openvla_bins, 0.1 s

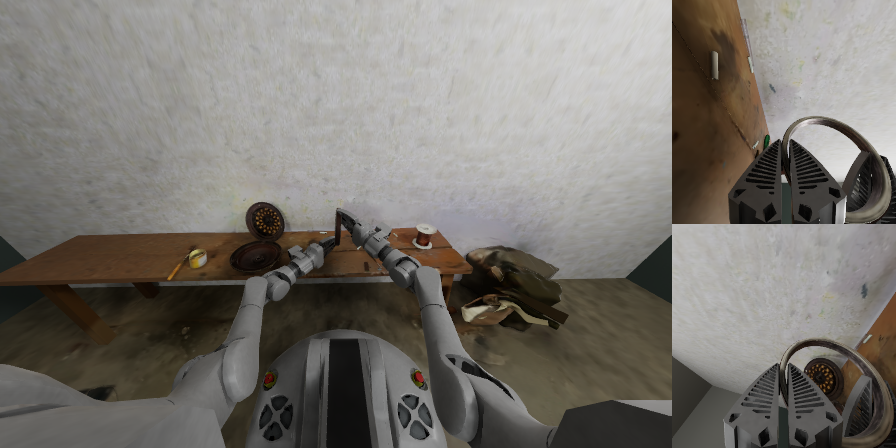R 15 -44 768, -61 -57 55, -3 71 71, 14. L -4 74 858, 62 -40 68, 0 -86 -51, 13. Base. Camera 594, -1 -86 -50

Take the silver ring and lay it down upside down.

128 129 128 128 128 127 1 129 128 128 128 128 127 1 128 128 128
